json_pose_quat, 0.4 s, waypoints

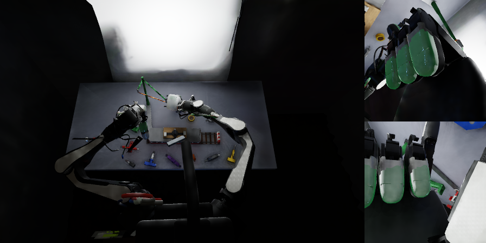R 573 12 26, 1 0 -100, -40 -92 0, 59, tips 28 109 70, 33 27 79, 15 70 -3, 30 67 -19, 44 66 -31. L 319 177 254, -32 -21 -92, 92 18 -36, 84, tips 3 -131 86, 3 -22 91, 16 -80 19, 36 -79 13, 54 -79 7. Camera -132 25 1203, 46 -3 -89, -1 -100 2
{"right": {"position": [0.573, 0.012, 0.026], "rotation": [0.000, 0.979, -0.205, 0.007], "gripper": 0.059, "thumb": [0.028, 0.109, 0.070], "index": [0.033, 0.027, 0.079], "middle": [0.015, 0.070, -0.003], "ring": [0.030, 0.067, -0.019], "little": [0.044, 0.066, -0.031]}, "left": {"position": [0.319, 0.177, 0.254], "rotation": [0.060, -0.614, -0.764, 0.188], "gripper": 0.084, "thumb": [0.003, -0.131, 0.086], "index": [0.003, -0.022, 0.091], "middle": [0.016, -0.080, 0.019], "ring": [0.036, -0.079, 0.013], "little": [0.054, -0.079, 0.007]}}

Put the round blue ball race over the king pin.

{"right": {"position": [0.571, 0.013, 0.010], "rotation": [0.000, 0.979, -0.205, 0.005], "gripper": 0.056}, "left": {"gripper": 0.089, "thumb": [0.003, -0.130, 0.086], "index": [0.003, -0.023, 0.091]}}
